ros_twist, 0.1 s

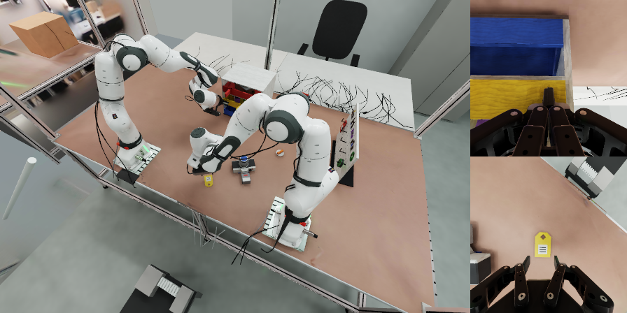R 21 7 59, 0 0 -100, -57 82 0, 59. L 551 159 144, 76 -4 -65, 4 100 -1, 0. Camera -466 -403 1069, 53 25 -81, 43 -90 0

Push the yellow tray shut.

right_twist: {linear: {x: 0.000, y: 0.000, z: 0.000}, angular: {x: 0.00, y: 0.00, z: 0.00}}
right_gripper: {position: 0.059}
left_twist: {linear: {x: -0.005, y: 0.001, z: 0.000}, angular: {x: 0.00, y: 0.00, z: 0.00}}
left_gripper: {position: 0.000}
